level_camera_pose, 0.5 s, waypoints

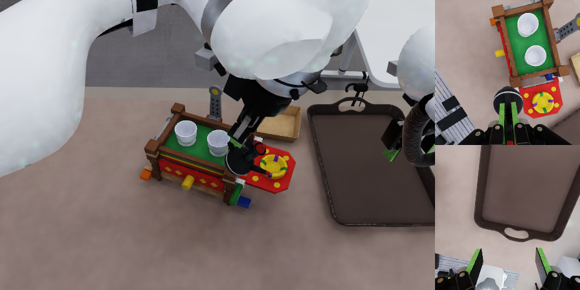R 375 522 402, 0 100 0, 97 0 24, 78. L 40 452 381, -25 96 13, 52 1 85, 10. Camera 743, 0 78 63, 100 0 0
R594630350500600500597500524078 L510613345475596513552501585010

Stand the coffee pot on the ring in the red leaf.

R594630350500600500597500524077 L519621352507600494553501585000
